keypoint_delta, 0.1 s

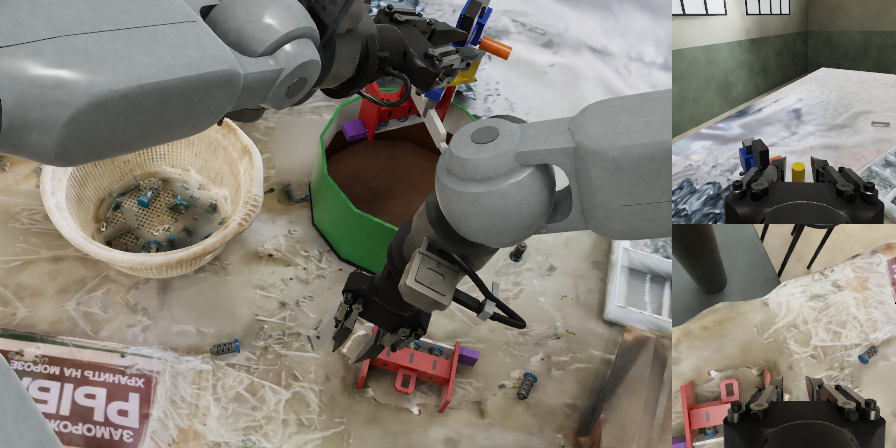R 126 785 375, -23 97 -6, -92 -20 33, 27. L 220 559 622, 77 34 54, 57 0 -82, 30. Camera 851, 12 82 56, 99 -14 0

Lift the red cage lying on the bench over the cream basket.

R497498495555499511542516506 L500500500502500497497500504
